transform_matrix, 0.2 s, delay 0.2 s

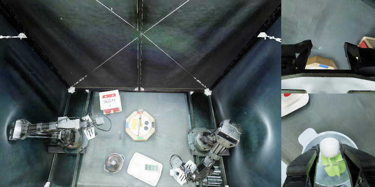R -188 -272 63, 21 26 -94, 77 -64 -1, 37. L 43 296 178, 9 -20 -98, 91 41 0, 64. Camera -206 -10 1247, 44 0 -90, 2 -100 1
right matrix: 0.608 0.765 0.211 -0.188 0.719 -0.643 0.263 -0.272 0.337 -0.008 -0.942 0.063; gripper: 0.037
left matrix: -0.396 0.914 0.092 0.043 0.892 0.407 -0.196 0.296 -0.216 0.005 -0.976 0.178; gripper: 0.064

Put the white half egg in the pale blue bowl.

right matrix: 0.602 0.768 0.218 -0.184 0.720 -0.640 0.266 -0.274 0.344 -0.003 -0.939 0.049; gripper: 0.029
left matrix: -0.396 0.914 0.093 0.043 0.892 0.407 -0.197 0.296 -0.217 0.005 -0.976 0.178
